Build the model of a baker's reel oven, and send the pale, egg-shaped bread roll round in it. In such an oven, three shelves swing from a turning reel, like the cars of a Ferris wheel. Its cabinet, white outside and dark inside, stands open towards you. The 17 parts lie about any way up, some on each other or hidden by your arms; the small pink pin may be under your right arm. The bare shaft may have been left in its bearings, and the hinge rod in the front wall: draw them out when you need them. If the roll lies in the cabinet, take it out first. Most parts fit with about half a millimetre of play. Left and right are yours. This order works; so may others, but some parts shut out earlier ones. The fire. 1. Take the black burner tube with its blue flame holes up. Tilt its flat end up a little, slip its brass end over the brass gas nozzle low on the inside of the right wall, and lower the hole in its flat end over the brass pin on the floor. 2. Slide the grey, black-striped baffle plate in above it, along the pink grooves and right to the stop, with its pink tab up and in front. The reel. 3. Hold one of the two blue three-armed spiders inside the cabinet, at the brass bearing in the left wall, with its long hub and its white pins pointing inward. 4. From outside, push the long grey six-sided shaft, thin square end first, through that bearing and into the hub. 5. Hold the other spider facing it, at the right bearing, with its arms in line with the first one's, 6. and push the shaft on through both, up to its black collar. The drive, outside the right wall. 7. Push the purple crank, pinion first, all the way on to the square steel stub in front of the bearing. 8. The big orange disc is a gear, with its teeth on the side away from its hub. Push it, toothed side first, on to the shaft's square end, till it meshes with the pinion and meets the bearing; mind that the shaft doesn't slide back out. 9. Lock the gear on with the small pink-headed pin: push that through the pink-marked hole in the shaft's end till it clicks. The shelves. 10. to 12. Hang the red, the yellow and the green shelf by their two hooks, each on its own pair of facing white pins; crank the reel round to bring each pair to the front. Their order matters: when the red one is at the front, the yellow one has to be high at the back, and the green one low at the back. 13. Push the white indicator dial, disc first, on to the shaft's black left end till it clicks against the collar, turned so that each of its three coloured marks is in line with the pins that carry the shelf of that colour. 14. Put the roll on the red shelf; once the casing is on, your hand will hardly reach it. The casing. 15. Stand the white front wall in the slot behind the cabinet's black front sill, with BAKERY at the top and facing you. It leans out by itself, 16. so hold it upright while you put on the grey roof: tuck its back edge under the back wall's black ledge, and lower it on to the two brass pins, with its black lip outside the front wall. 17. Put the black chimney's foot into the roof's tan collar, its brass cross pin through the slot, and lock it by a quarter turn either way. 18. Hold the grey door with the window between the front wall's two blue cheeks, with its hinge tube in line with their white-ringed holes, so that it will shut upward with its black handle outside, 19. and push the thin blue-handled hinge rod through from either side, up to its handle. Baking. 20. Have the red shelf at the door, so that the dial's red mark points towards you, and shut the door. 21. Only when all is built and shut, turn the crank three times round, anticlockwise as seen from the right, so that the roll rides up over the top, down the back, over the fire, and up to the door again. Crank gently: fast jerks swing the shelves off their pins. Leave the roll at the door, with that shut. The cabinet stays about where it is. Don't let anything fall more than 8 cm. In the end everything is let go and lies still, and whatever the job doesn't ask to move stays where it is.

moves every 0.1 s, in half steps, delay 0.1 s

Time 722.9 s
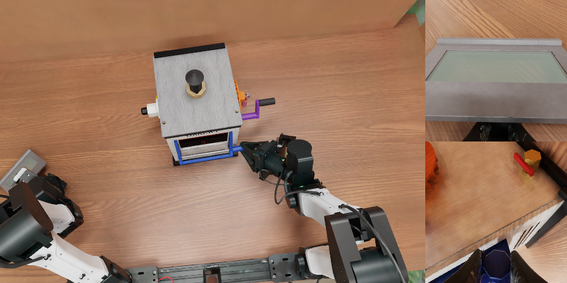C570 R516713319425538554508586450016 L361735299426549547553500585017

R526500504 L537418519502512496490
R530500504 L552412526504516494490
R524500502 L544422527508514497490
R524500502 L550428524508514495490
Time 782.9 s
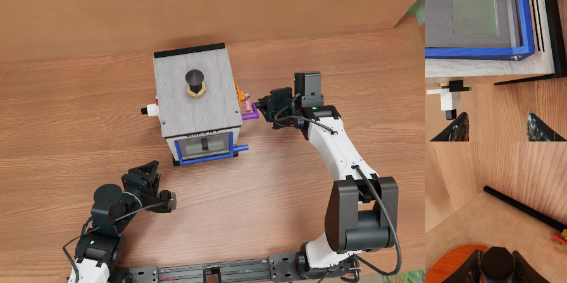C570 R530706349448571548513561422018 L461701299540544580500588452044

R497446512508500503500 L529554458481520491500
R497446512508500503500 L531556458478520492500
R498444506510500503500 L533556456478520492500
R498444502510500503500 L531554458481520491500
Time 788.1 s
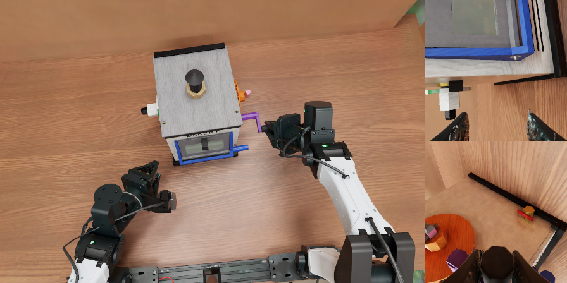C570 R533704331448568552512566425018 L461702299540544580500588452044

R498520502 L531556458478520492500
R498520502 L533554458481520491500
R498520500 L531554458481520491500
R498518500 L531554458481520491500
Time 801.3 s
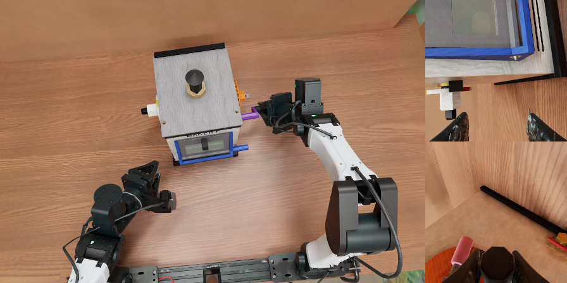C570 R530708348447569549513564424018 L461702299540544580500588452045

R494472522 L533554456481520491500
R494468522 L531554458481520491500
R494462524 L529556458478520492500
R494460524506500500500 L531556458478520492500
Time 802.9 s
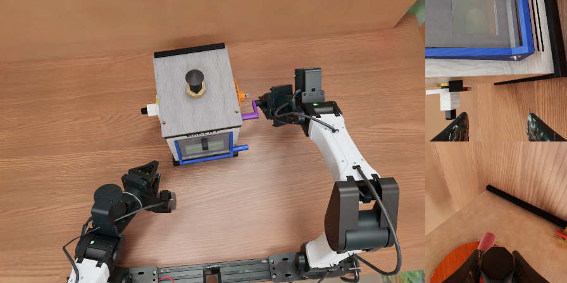C570 R530703350449572547513560421018 L461702299540544580500588452045

R501430492512498503500 L531554458479520490500
R501432488512498503500 L529556458478520492500
R501438482510498503500 L531554458481520491500
R502446478508498503500 L533554456481520491500
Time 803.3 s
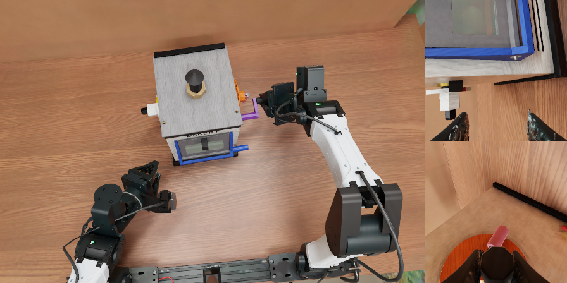C570 R530699349449571549513562423018 L461702299540544580500588452045

R502454476506498502500 L533554456481520491500
R502462476506498502500 L531556458478520492500
R502466474 L529556458478520492500
R502470470 L531554458481520491500
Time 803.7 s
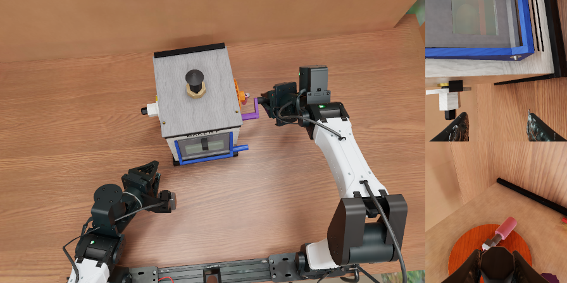C570 R531695348449570550512564424018 L461702299540544580500588452045

R504472472 L531552458481520491500
R504478470 L533554456479520490500
R504482470 L533554456481520491500
R504486470 L531554458481520491500
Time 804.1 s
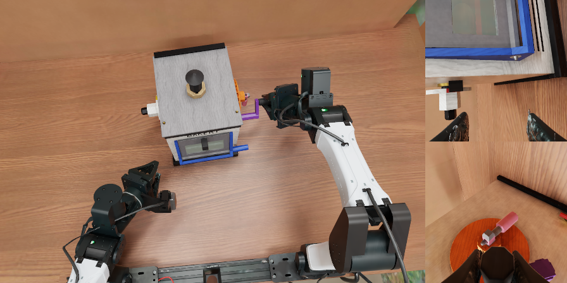C570 R531693345449569551512564424018 L461702299540544580500588452045

R502490472 L531556458478520492500
R502494472 L531556458478520492500
R502494476 L531554458481520491500
R501496480 L531552458481520491500
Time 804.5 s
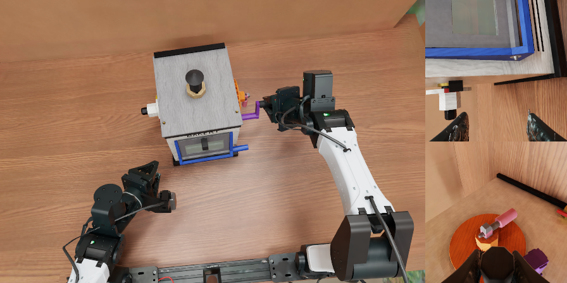C570 R531692343449569552512565425018 L461702299540544580500588452045

R501498484 L531554458481520491500
R501498484 L533554456481520491500
R501498484 L533554456481520491500
R501498484 L531554458479520490500
R501498484 L529556458478520492500
R501498486 L531554458481520491500
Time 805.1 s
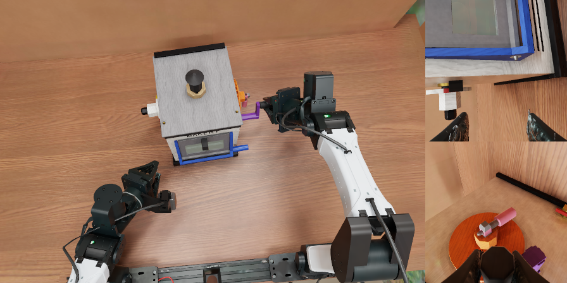C570 R531692343449569552512565425018 L461702299540544580500588452045

R501496492 L533554458481520491500
R498496494 L533554456479520490500
R498498496 L531554456481520491500
R498498496 L531554458481520491500
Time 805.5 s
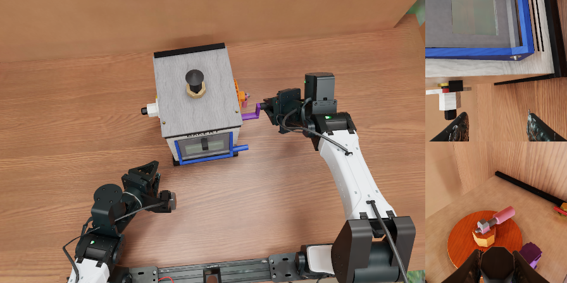C570 R532692342448569551512565425018 L461702299540544580500588452045

R498498496 L531556458478520492500
R498498496 L531556458478520492500
R498498496 L531554458481520491500
L531552458481520491500
L533552456481520491500
L533554456481520491500
L531554458479520490500
L529556458478520492500
L531554458481520491500
L533554458481520491500
L533554456479520490500
L531554458481520491500
L531554458481520491500
R500498500500498502540 L531554458481520491500
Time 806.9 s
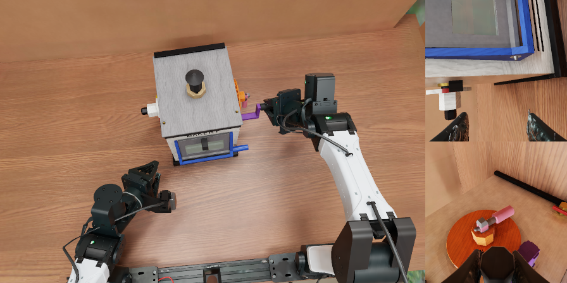C570 R532692341448569551512565425018 L461702299540544580500588452045

R500498500500498502540 L533554456481520491500
R502494506502500500528 L533554456481520491500
R505494510504502498508 L531556458479520490500
R507494513 L529556458478520492500
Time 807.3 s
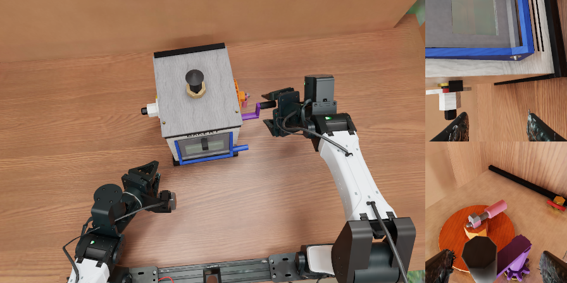C570 R531693339446569548513563424062 L461702299540544580500588452045

R507492513504504498500 L531554458481520491500
R507492513504504498500 L533552458481520491500
R507492513504504498500 L533554456481520491500
R507492513504504498500 L531554458481520491500
R507494513504504498500 L531554458479520490500
R507494513504504498500 L531556458479520490500
R507494513504504498500 L533554458481520491500
R507494513504504498500 L533552456481520491500
R507494513504504498500 L531552456481520491500
R514490507 L531554458481520491500
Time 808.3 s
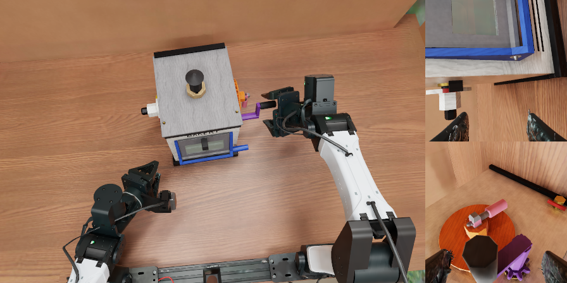C570 R530692339446569548513564424064 L461702299540544580500588452045

R520486503 L531556458478520492500
R532476496 L531556458479520490500
R541466491 L531554458481520491500
R547446487508498499500 L533552456481520491500
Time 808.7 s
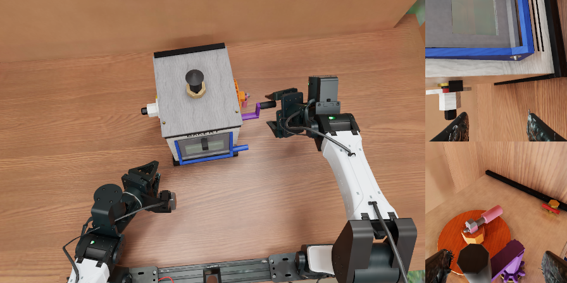C570 R534693338448571547512561422064 L461702299540544580500588452045

R549430488512496499500 L533552456481520491500
R545430487512494499500 L531554458481520491500
R537438491514494501500 L529556458478520492500
R525450494512492501500 L531556458478520492500
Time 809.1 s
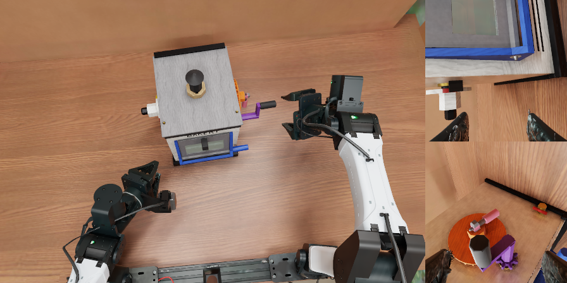C570 R543688335449572548511560421064 L461702299540544580500588452045

R516458495510494501500 L533554458481520491500
R506464500510494501500 L531552458481520491500
R500470502510494501500 L531552458481520491500
R498472502508496501500 L531554458481520491500
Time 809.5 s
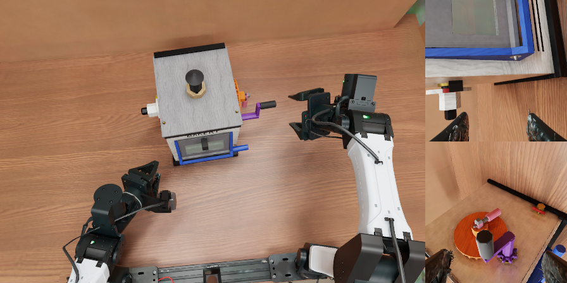C570 R546685334449571548512562422064 L461702299540544580500588452045

R498474502508496501500 L533554456481520491500
R498474502508498503500 L533554456481520491500
R498474502508498503500 L531554458481520491500
R500474502506498502500 L529556458478520492500
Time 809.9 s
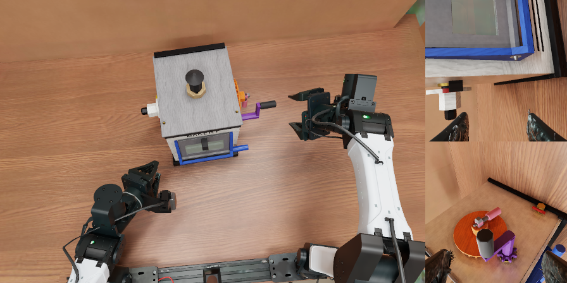C570 R546685334448571548513562423064 L461702299540544580500588452045

R500476502506498500500 L531556458478520492500
R500476502506498500500 L533554458481520491500
R500476502506498500500 L531552458481520491500
R500476502506498500500 L531552458481520491500
R500476504506498500500 L531554458481520491500
R500476504506498500500 L533554456481520491500
R500478504506498500500 L533554456481520491500
R500478502506498500500 L531554458481520491500
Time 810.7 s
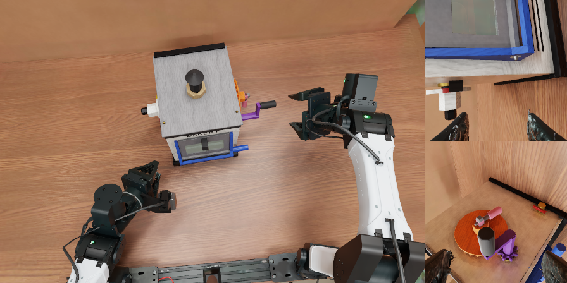C570 R546684334448570548513562423064 L461702299540544580500588452045

R500480502506498500500 L529556458478520492500
R500478502506498500500 L531556458478520492500
R500478502 L533554458481520491500
R500480502 L531552458481520491500
R500480502 L531552458481520491500
R500478502 L531552458481520491500
R500480502 L533554456481520491500
R500480502 L533554456481520491500
R500480502 L531554458481520491500
R500478502 L529556458478520492500
R500478502 L531556458478520492500
R500480502 L533554458481520491500
R500482502 L531552458481520491500
R500482502 L531552458481520491500
R498486500 L531554458481520491500
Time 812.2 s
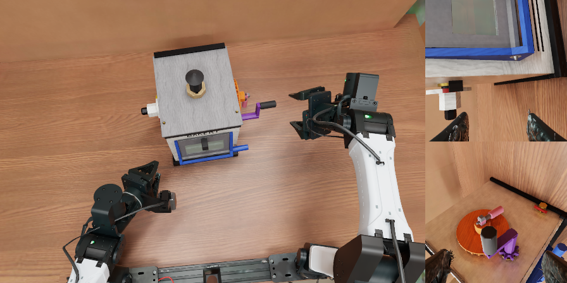C570 R546683335448570549513563424064 L461702299540544580500588452045

R498492500 L533554456481520491500
R498496500 L533554456481520491500
L531554458481520491500
L529556458478520492500
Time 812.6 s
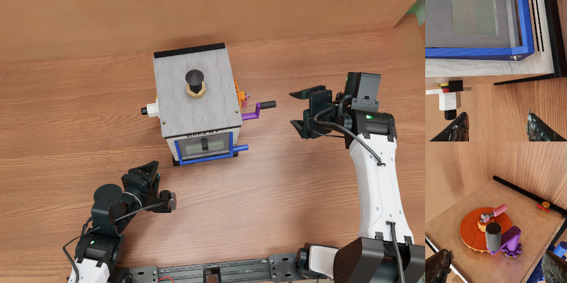C570 R546682335448569550513564424064 L461702299540544580500588452045

L531556458478520492500
L533554458481520491500
L531552458481520491500
L531552458481520491500
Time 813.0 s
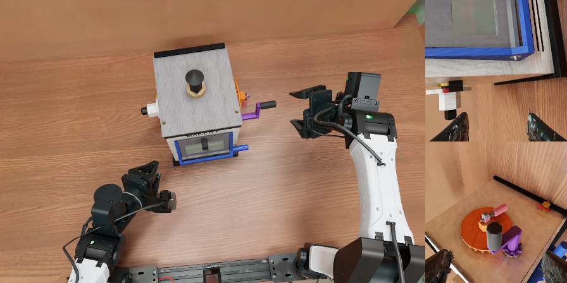C570 R546682335448569550513564425064 L461702299540544580500588452045

L531552458481520491500
L533554456481520491500
L533554456481520491500
L531554458481520491500
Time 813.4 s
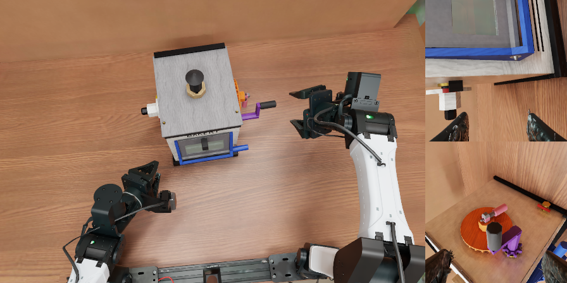C570 R546682335448569550513564425064 L461702299540544580500588452045

L529556458478520492500
L531556458478520492500
L533554458481520491500
L531552458481520491500
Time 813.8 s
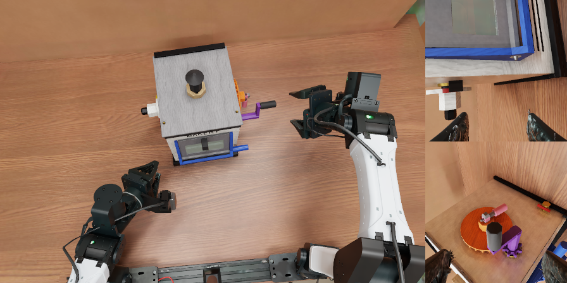C570 R546682335448569550513564425064 L461702299540544580500588452045

L531552458481520491500
L531552458481520491500
L533554456481520491500
L533554456481520491500
L531554458481520491500
L529556458478520492500
L531556458478520492500
L533554458481520491500
L531552458481520491500
done
